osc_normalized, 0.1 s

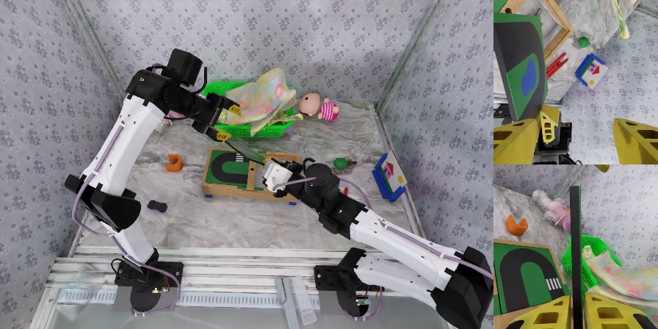R 244 -43 255, 68 72 -17, 63 -45 64, 6. L 309 46 346, 18 -71 -68, 63 -45 64, 53. Camera -171 -8 869, 56 2 -83, 3 -100 -1

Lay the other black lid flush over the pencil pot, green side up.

[0.000, -0.001, 0.003, 0.000, 0.000, 0.000, 1.00, 0.000, 0.000, 0.000, 0.000, 0.000, 0.000, -0.15]
